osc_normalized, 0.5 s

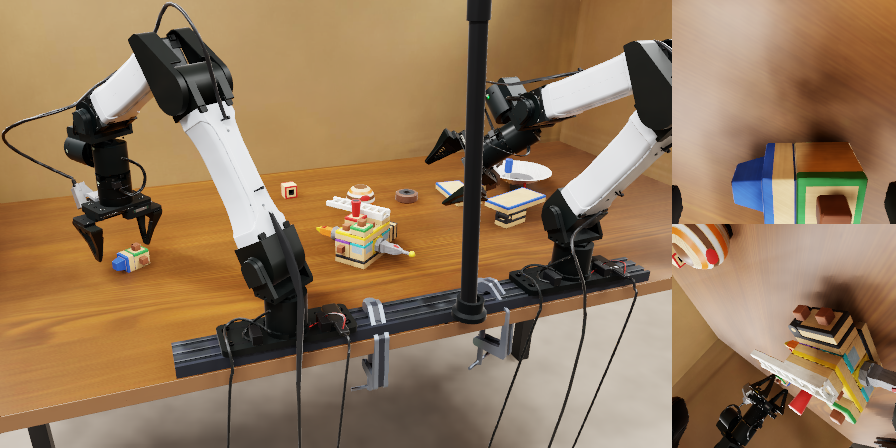R 238 -120 134, 44 66 -60, -81 0 -59, 96. L 331 473 45, 2 3 -100, 51 -86 -2, 94. Camera -722 420 517, 87 -30 -40, -33 -95 -1

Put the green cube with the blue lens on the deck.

[0.000, 0.000, 0.000, 0.000, 0.000, 0.000, -1.00, 0.002, 0.000, -0.063, 0.007, -0.006, 0.000, -1.00]
